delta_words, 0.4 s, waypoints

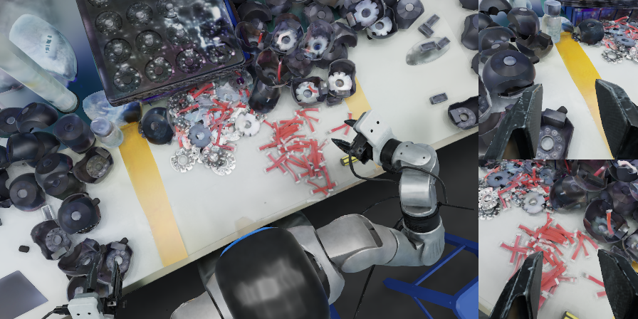R 213 785 195, -62 61 49, 63 2 78, 41. L -268 803 -79, -6 32 95, 99 -5 9, 38. Camera 958, 0 99 17, 100 0 0

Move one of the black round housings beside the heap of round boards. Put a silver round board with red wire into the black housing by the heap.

R left 86 down 34 away 5 tipnear 4 ccw 12 tipright 9 close 5 L right 11 down 51 near 20 tipnear 23 cw 13 tipleft 3 close 20
